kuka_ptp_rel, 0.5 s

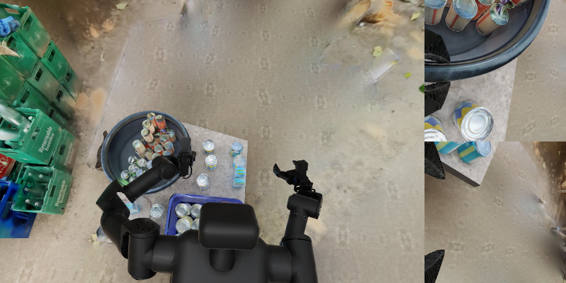R joints 8 -7 -18 -116 11 47 41, 475 -334 184, 77 22 -60, 26 -96 -1, 95. L joints -31 46 -53 -103 90 32 57, 497 193 142, 58 3 -81, 0 -100 -3, 27. Camera 53 41 1378, 39 2 -92, 8 -100 2

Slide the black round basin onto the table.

L: PTP_REL {A1 -0.29, A2 -3.06, A3 -0.54, A4 0.45, A5 0.11, A6 -0.36, A7 3.12}
L: GRIP(9.8)
